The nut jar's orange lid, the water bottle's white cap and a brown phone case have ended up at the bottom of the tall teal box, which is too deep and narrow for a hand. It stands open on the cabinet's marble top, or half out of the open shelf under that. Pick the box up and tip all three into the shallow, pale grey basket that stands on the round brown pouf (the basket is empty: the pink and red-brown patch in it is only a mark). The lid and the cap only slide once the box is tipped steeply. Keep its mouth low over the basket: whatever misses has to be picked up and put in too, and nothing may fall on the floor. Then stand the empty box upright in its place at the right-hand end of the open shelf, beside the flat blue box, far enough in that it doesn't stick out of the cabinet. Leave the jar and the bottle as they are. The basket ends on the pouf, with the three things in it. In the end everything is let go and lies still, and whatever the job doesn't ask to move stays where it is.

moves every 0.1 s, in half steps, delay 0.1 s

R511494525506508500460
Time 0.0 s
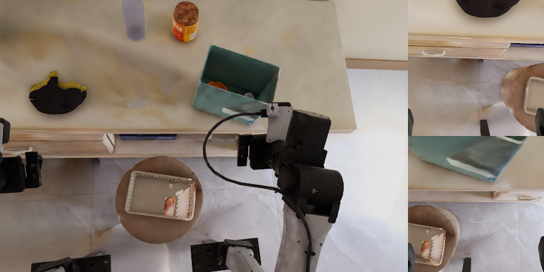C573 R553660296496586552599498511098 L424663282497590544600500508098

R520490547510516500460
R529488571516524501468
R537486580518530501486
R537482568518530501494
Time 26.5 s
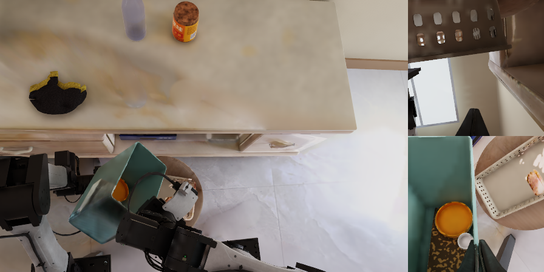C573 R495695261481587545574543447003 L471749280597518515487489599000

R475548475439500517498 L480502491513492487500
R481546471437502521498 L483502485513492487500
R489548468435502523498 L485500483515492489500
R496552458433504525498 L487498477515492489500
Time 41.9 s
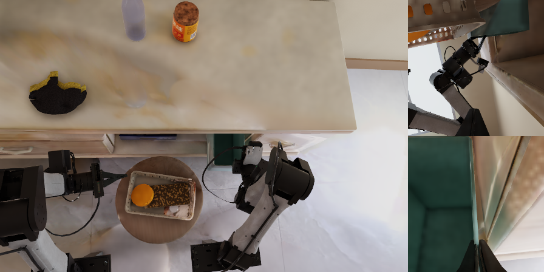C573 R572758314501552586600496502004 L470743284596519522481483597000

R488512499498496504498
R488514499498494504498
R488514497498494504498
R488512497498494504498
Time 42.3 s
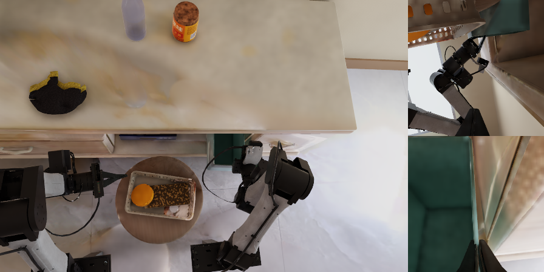C573 R572758315501551586600496501004 L470743284596519522481483597000

R488512495496494504498
R490510494496496502498
R490510494
R492510494
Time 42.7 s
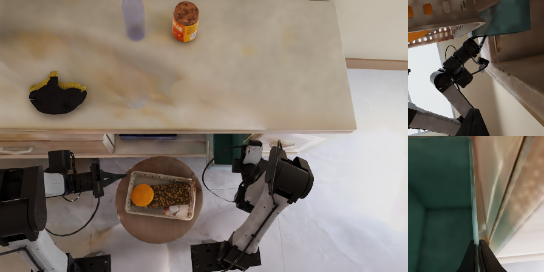C573 R571758315500551586600497502004 L470743284596519522481483597000

R492510494
R492508494
R492508494496496502538
R492508494496498502538
R498508492496500500522
R506506494
R510504494
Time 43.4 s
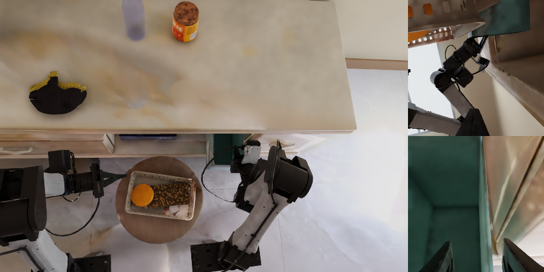C573 R569758315496551586600499505040 L470743284596519522481483597000

R510504494
R510504494
R510502494
R509490482492504498500
R511476472486504497500
R513450471484502495500
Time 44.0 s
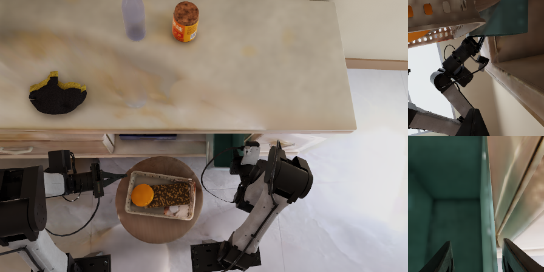C573 R568761312495557582600501505040 L470743284596519522481483597000

R523424483490502490500
R527422485491502488500
R527432479489502487500
R523448471480502489500
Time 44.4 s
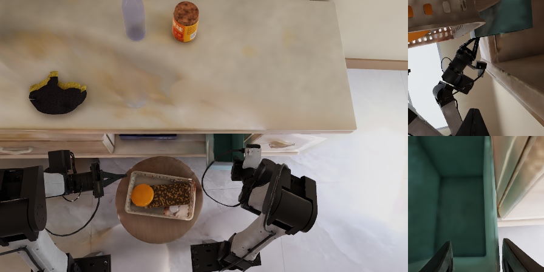C573 R568756305494571570600503506040 L470743284596519522481483597000

R521454469478502489500
R517462471477502487500
R519468479477502485500
R505492486483502485500
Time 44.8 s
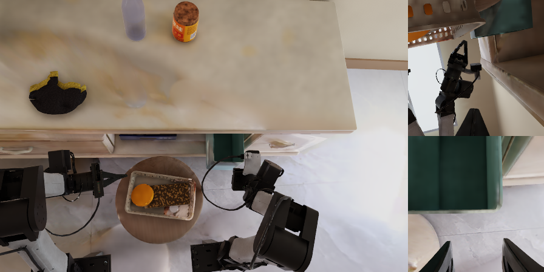C573 R566755293493586550600504505040 L470743284596519522481483597000

R490512494491500486500
R482522495492500490500
R474546497494504496500
R470560505500506498500
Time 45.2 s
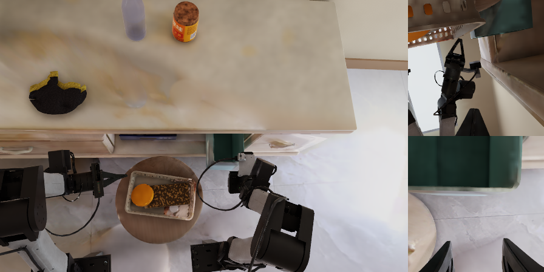C573 R563758290497591542600499509040 L470743284596519522481483597000

R468558509502506500500
R477542513504508502500
R487522529510508502500
R494508542516508503500
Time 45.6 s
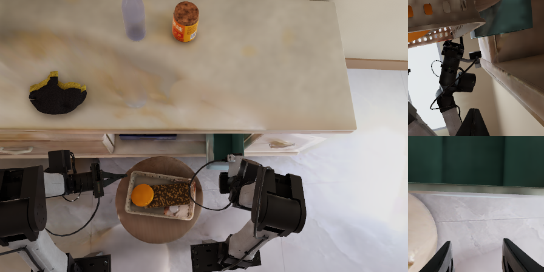C573 R558768291497590543599498510040 L470743284596519522481483597000

R498498548520508503500
R501490558524506503500
R501484562528506503500
R499484572534504504500
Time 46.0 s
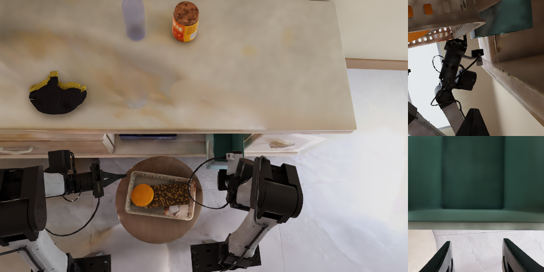C573 R558769296498587550600497508040 L470743284596519522481483597000

R497486576536504506500
R496488584538502506500
R494484594542500508500
R492482600544500508500
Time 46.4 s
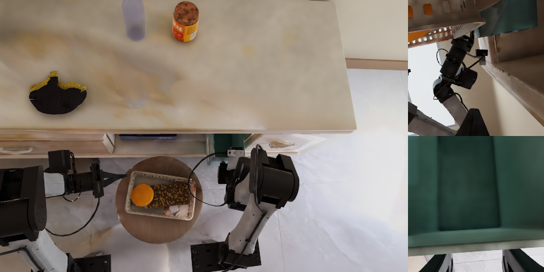C573 R559769304501577564600494506040 L470743284596519522481483597000

R490482598542500510500
R489484572528500509500
R489482564524498511500
R489478564524498509500
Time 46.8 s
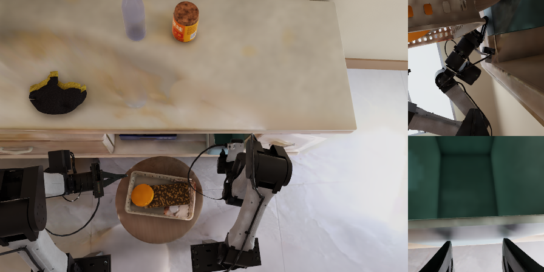C573 R559770315500566575600494505040 L470743284596519522481483597000

R489478570526498509500
R489476560524498507500
R490476552520498507500
R490478546518498507500
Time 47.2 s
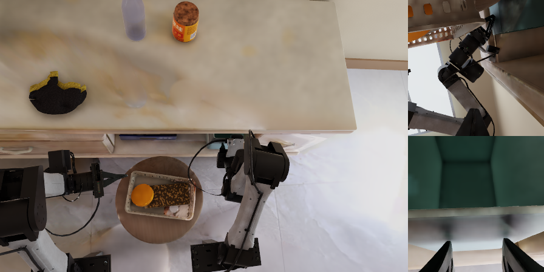C573 R559770320500561579600494505040 L470743284596519522481483597000

R490476548518498507500
R490478546518498507500
R490476548518498507500
R490476546518498507500
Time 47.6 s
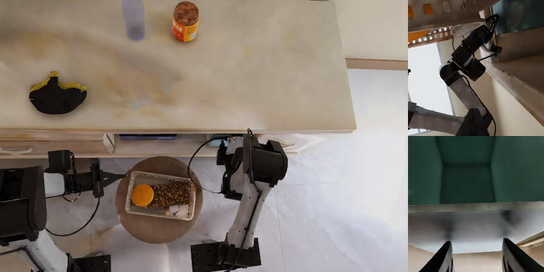C573 R559770323500558581600494505040 L470743284596519522481483597000

R490476542518498507500
R490476536516498507500
R491476532512498507500
R491476530512498507500
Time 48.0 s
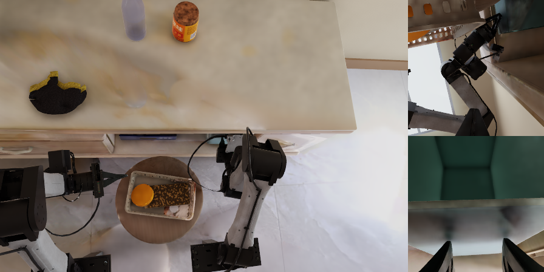C573 R559770326499556583600495504040 L470743284596519522481483597000

R491476528512498507500
R491476528512498507500
R491476528512498507500
R491478524510498506500
R493482518508498504500
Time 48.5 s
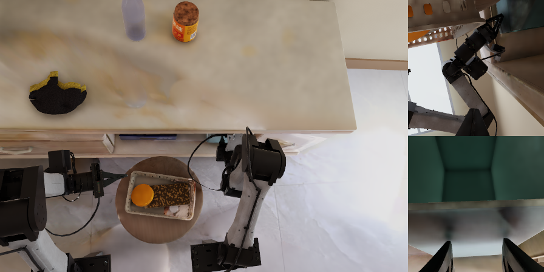C573 R559769327499555584600496504040 L470743284596519522481483597000

R495486512506498502500
R498488508
R498490506
R500492504
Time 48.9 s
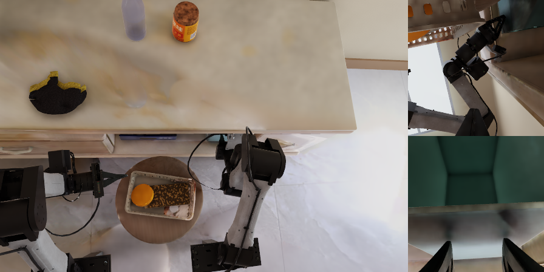C573 R558768328497553585600498505040 L470743284596519522481483597000

R500492504
R500494504
R500494504
R500494504
R500494504
R502494504
R502496502
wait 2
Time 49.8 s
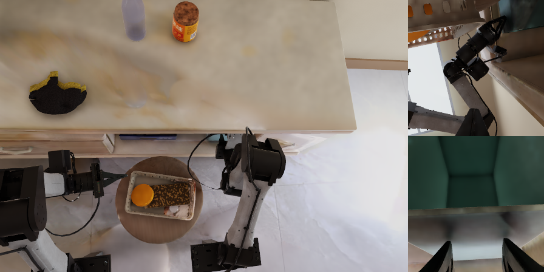C573 R558767329497552585600498505040 L470743284596519522481483597000

hold
R503498474496500500500
R504498452492502498500
R505500436486502497500
R507514442484502499500
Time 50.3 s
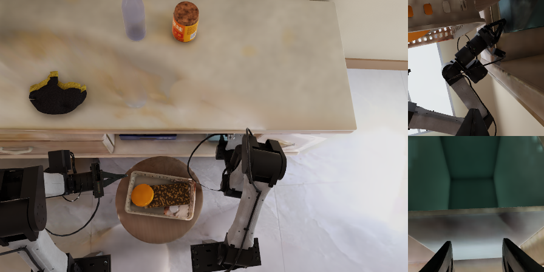C573 R557765327496552586600498506040 L470743284596519522481483597000

R510516446484502499500
R508518446482502499500
R510518444482502499500
R512518448482504499500
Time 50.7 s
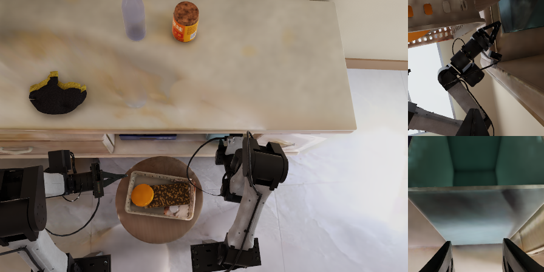C573 R556764322495554584600498507040 L470743284596519522481483597000

R514520451482504499500
R512518454484504499500
R514518455484504497500
R512520452484504499500
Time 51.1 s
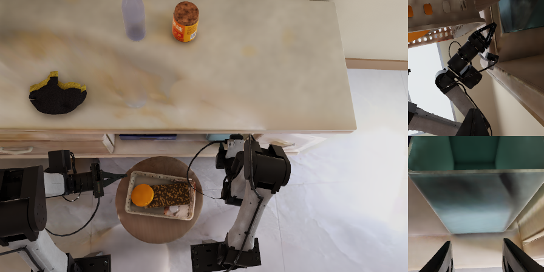C573 R556763319495557582600498507040 L470743284596519522481483597000

R514520457484504499500
R514520463486504499500
R511520468488504499500
R509522468488504499500
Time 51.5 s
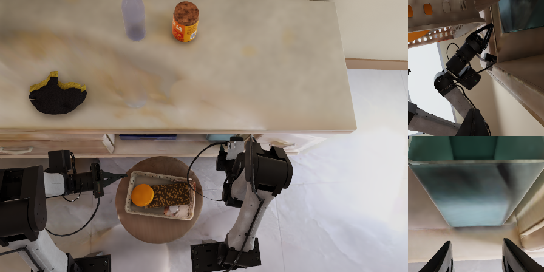C573 R557763317496559580600497507040 L470743284596519522481483597000

R509522470488504499500
R509522470488504499500
R509518476490504500500
R507514482494502500500
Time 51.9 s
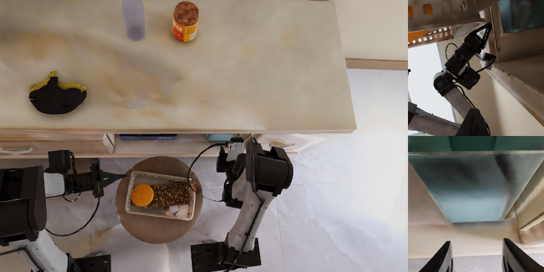C573 R557764315496561579600498507040 L470743284596519522481483597000

R504510490
R502508494
R500508494
R500508494
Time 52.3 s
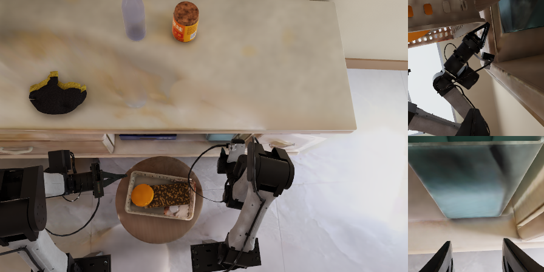C573 R558765314497562578600497506040 L470743284596519522481483597000

R500508494
R500506496
R498504498
hold
hold
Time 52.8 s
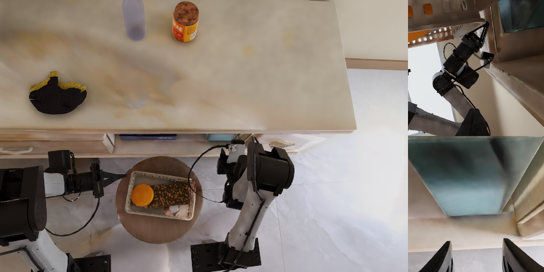C573 R558765314497563578600497506040 L470743284596519522481483597000

hold
hold
hold
hold
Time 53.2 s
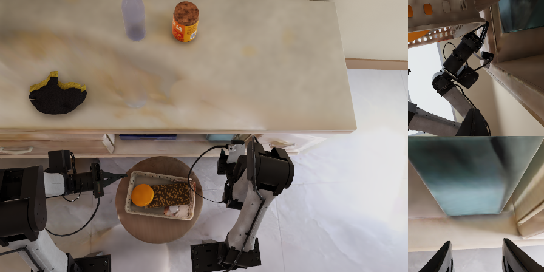C573 R558765313497563578600497506040 L470743284596519522481483597000

hold
hold
hold
hold
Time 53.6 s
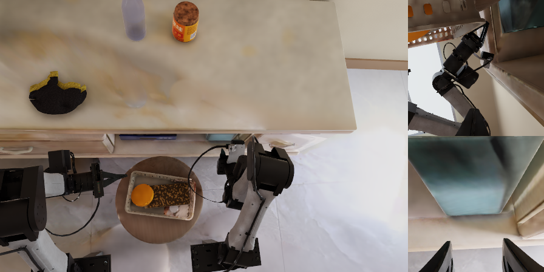C573 R558765313497563578600497506040 L470743284596519522481483597000

hold
hold
hold
hold
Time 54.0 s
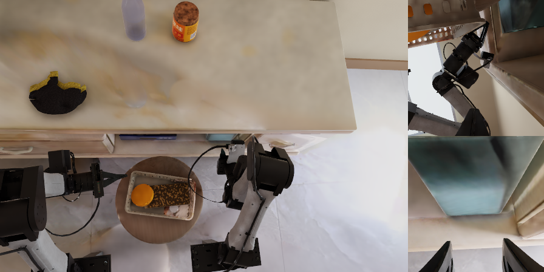C573 R558765313497563578600497506040 L470743284596519522481483597000

done
